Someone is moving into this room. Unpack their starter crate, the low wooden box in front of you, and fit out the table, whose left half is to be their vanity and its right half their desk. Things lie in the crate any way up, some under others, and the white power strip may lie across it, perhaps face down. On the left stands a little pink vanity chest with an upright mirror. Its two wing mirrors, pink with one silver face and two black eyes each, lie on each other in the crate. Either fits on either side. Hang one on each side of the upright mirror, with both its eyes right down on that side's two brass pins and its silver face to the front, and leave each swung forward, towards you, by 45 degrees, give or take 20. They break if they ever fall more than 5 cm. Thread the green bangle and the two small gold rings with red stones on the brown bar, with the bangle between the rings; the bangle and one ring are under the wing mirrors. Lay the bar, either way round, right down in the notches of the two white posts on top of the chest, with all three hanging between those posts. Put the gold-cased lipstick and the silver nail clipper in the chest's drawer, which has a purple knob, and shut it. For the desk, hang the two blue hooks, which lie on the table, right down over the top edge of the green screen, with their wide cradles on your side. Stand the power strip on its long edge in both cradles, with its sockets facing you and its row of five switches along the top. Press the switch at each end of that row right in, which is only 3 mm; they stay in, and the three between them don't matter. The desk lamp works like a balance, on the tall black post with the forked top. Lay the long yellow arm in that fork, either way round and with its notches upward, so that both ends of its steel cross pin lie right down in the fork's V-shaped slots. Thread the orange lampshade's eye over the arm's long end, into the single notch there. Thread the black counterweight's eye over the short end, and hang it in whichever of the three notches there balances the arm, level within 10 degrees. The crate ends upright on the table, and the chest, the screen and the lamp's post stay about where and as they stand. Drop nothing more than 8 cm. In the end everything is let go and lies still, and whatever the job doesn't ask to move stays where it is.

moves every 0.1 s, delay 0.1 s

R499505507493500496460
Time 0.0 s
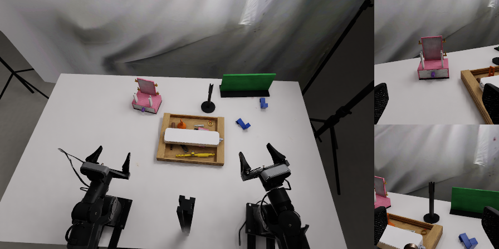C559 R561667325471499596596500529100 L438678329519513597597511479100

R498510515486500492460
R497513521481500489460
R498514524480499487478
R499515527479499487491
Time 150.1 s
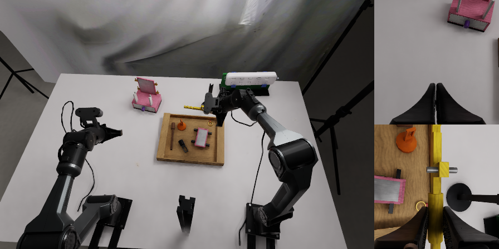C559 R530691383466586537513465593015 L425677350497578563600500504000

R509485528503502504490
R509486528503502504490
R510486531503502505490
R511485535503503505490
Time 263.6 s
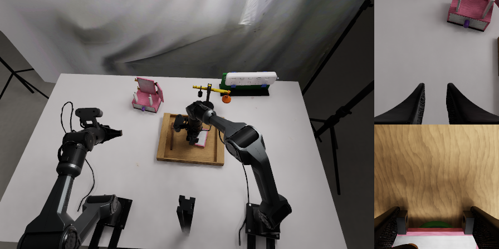C559 R511729369498600501523500597072 L425677350497578563600500504022

R500499500500500500460
R500499500500500500460
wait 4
R500484500501500501490
R500470500503500502490
R500457500505500503490
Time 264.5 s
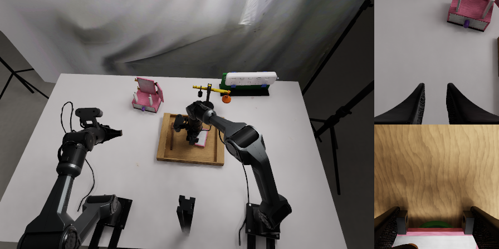C559 R511728369498600501523499597072 L425677350497578563600500504022

R500462500504500503490
R499473500501507506490
R498483499498513509490
R497488501496519511490
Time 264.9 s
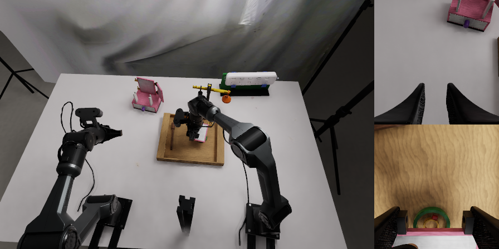C559 R511717370494600505525496597072 L425677350497578563600500504022

R496489502495522513490
R495491504495522513490
R493492506495523514490
R492492507495523514490
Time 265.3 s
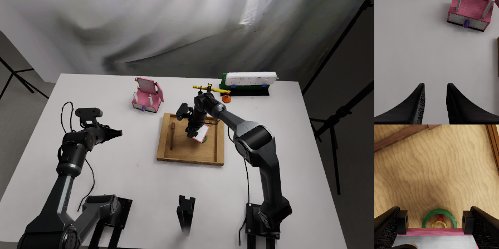C559 R510715371482598502546506588072 L425677350497578563600500504022

R492492507495523514490
R491492508496523514490
R491492509496523514490
R491492509496523514490
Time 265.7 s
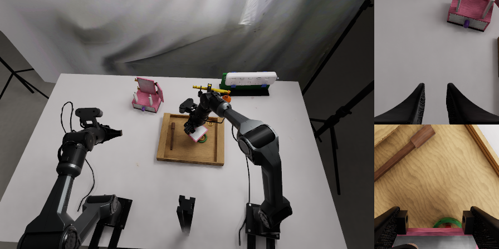C559 R508715373470595503565518574072 L425677350497578563600500504022

R491491510495523514490
R491491511495523514490
R491490511495523514490
R491491511495523514490
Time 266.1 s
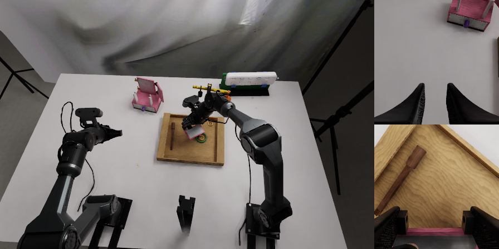C559 R506714376458591507578532554072 L425677350497578563600500504022

R491490512495523513490
R491490512495523513490
R492490513495523513490
R493490512495523513490 L512504509498505496500
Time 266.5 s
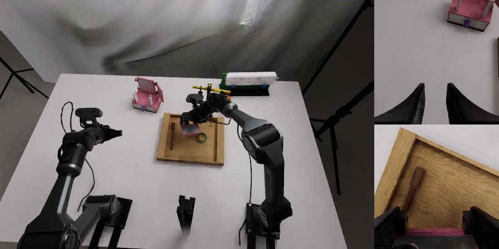C559 R503713380449585513584545532072 L425677350497578563600500504022

R493490512495522513490 L524507518497510492500
R495491510497516510490 L523506517497511492500
R495490510497516510490 L527508519497512491500
R495490510496517510490 L531509521498513490500
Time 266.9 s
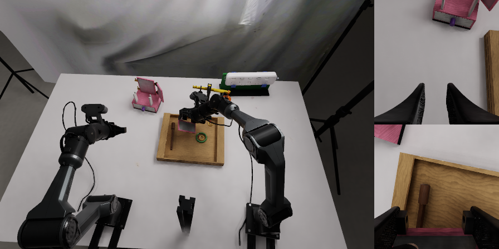C559 R502712383443580520582555511072 L431680354509580559600492496022

R496491509497515509490 L527507518498511492500
R496490509496516509490 L529508519498512491500
R495490510496517510490 L532509521498513490500
R496491509497515509490 L529508518499512491500
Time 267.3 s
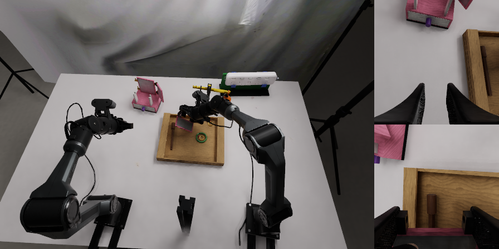C559 R500711386440576527578563496072 L440683361524581554597482485022

R495490509497516509490 L531509518499512491500
R495490509496516509490 L533510519498513490500
R495490507497514508490 L529508517499512491500
R494490507496515509490 L531510516499513490500
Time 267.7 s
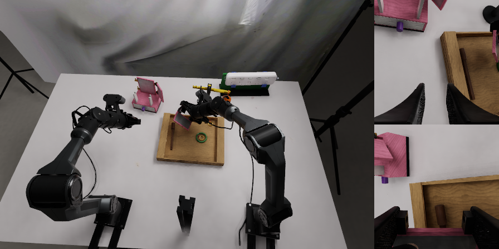C559 R500710389439572534570569479072 L449687367539578548592471473022

R493490507496516510490 L535511516498514489500
R493491506496514509490 L532510513498513490500
R493491506496515509490 L534511512498514489500
R493491506496516510490 L537512513498515487500
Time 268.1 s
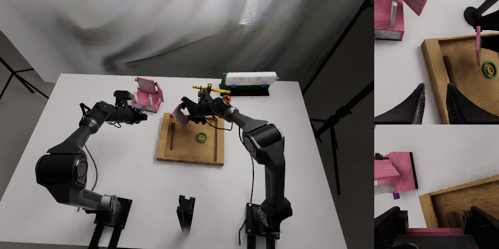C559 R499708392439568541559573465072 L458691374552574542585462464022

R494492505496514509490 L534511510499514489500
R494491505496514509490 L534511509499514488500
R495491505496514509490 L533511509500513488500
R495492504496514508490 L532510508500513488500
